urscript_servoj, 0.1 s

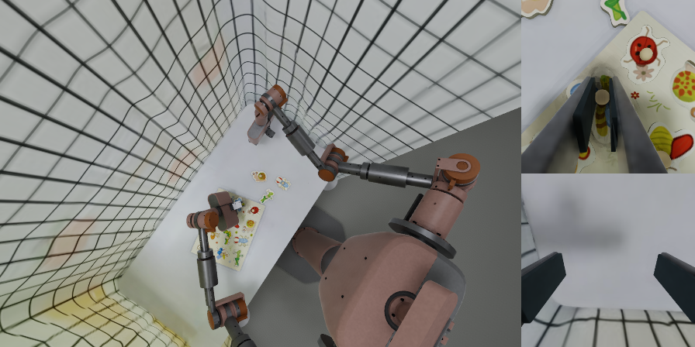R joints 149 -106 -67 -60 -31 112 166, 575 -273 88, 0 -1 -100, -5 100 -1, 78. L joints -134 -96 142 -64 -60 89 74, 481 27 39, -28 -43 -86, -83 56 -1, 10. Camera 398 -6 1213, 7 -11 -99, -83 -57 0
servoj([2.6015, -1.8494, -1.1622, -1.0393, -0.5425, 1.9623, 2.8886]) # right
rq_move(1) # right
servoj([-2.3445, -1.6736, 2.4757, -1.1165, -1.0424, 1.5473, 1.2926]) # left
rq_move(221) # left

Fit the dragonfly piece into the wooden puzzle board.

servoj([2.6159, -1.8418, -1.1573, -1.0216, -0.5410, 1.9601, 2.8862]) # right
servoj([-2.3569, -1.6605, 2.5104, -1.1110, -1.0742, 1.5240, 1.2891]) # left
rq_move(247) # left
